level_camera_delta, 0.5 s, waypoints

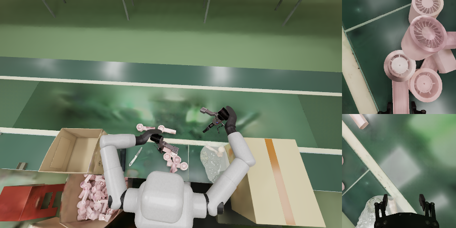R 297 1120 420, -28 96 -6, 67 24 70, 71. L -65 1227 277, 15 99 -9, -43 -1 -90, 46. Camera 1256, 0 90 45, 100 0 0

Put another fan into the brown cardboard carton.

R500500500 L499493504500500500454
